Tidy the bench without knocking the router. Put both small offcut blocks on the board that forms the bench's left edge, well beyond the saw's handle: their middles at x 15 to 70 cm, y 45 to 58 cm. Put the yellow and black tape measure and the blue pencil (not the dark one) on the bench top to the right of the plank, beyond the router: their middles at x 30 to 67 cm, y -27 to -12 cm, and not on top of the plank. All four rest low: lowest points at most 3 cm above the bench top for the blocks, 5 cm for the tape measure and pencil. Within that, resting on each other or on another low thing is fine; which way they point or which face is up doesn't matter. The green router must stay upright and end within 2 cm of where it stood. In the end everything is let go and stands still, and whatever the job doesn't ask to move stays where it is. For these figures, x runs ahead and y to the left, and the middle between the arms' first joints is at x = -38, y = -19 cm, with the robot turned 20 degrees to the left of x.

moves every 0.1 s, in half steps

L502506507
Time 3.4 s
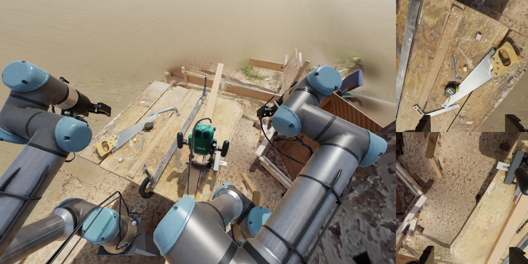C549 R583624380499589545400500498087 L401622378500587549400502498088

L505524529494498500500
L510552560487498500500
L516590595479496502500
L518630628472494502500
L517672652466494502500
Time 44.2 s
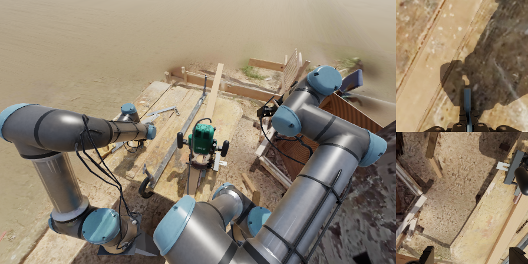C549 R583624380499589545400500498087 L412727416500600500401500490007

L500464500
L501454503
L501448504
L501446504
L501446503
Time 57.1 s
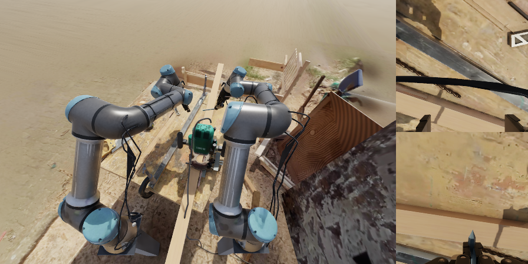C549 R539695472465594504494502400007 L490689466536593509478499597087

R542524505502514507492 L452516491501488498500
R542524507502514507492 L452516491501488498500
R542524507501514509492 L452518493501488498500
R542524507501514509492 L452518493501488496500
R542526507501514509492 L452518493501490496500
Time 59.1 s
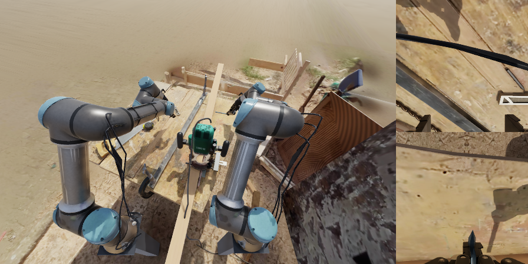C549 R563711476454587517466501406007 L462698462538591520456499590087

R534536505501512509492 L452518491503490499500
R530538503502514507492 L452518491503488499500
R526542504500512506492 L452518491501488498500
R524544503501510504492 L452518493501488498500
R518546504501508504492 L452518493501488496500
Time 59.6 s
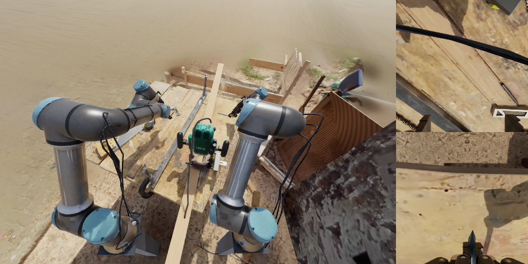C549 R567717477452585521461500408007 L455701461537590523451499587087

R512548502 L452516493501488496500
R508550501 L452516493501488496500
R506550500 L452516491501488498500
R504538499 L452518491501488498500
R503526499 L452518491501488498500
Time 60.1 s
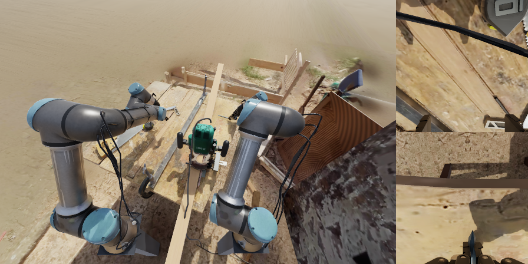C549 R568724477452585522459500409007 L449703460537589525446499584087

R502514501 L450518492503488499500
R502508501 L450518492503488499500
L450518492503488499500
L450518492501488498500
L452518491501488496500
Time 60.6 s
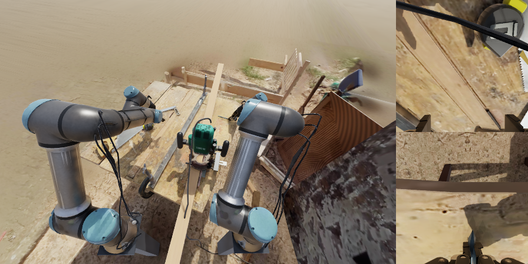C549 R568725477452585522459500409007 L441706459537589528441499580087

L452518491501490496500
L454518492501490496500
L452518491501490498500
L452518491501488498500
L452518491501488498500
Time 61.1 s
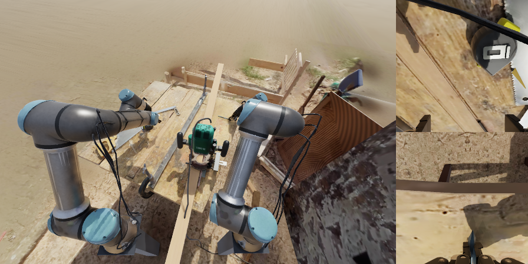C549 R569725477452585522459500409007 L435708457537588531436499577087

L452520491501488498500
L452518491501488498500
L454518492501490498500
L458518493501490498500
L462518494501492498500
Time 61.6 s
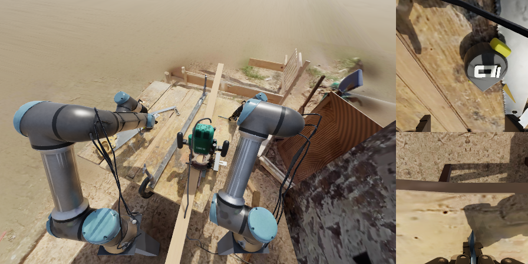C549 R569725477452585522459500409007 L428710456536587534432500573087

L466518494501492498500
L468516494
L473516493
L475514494
L477514495
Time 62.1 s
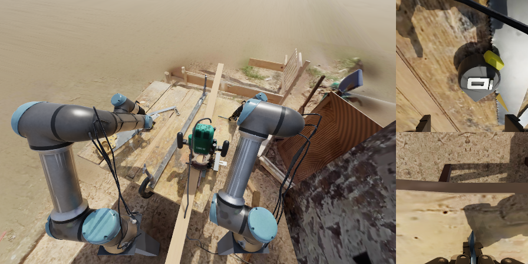C549 R569725477452585522459500409007 L424711456535587535430500571087

L478514495
L480514496500498500500
L482512496
L483512495
L485510495
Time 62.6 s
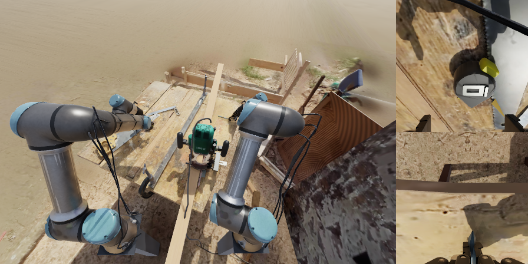C549 R569725477452585522459500409007 L421712455535587536429500571087

L487510496
L487510496498498499500
L489510496
L489510496
L490510497
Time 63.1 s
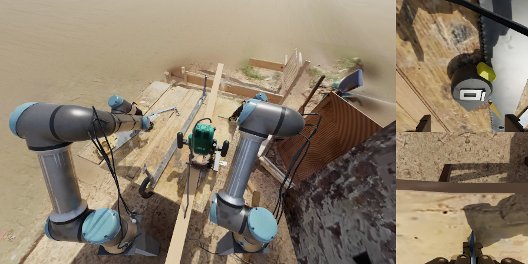C549 R569725477452585522459500409007 L419713455535586536429500570087

L490510497
L490510497
L490510497
L490510497500498500500
L490508497
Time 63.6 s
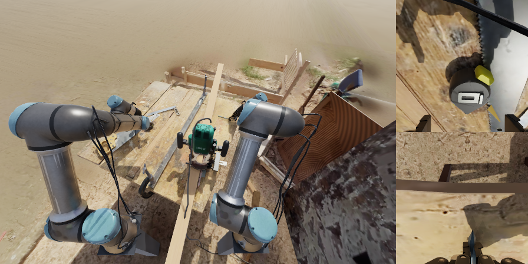C549 R569725477452585522459500409007 L418713455535587536429500570087

L490508497
L490508497
L491508495
L493508496
L495508496
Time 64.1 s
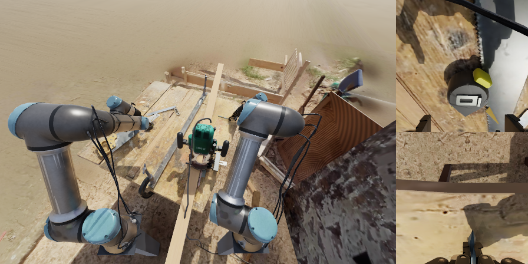C549 R569725477452585522459500409007 L417713455535586536428500570087

L497506497
L499506497
L499506497
L498506499
L500504500
hold
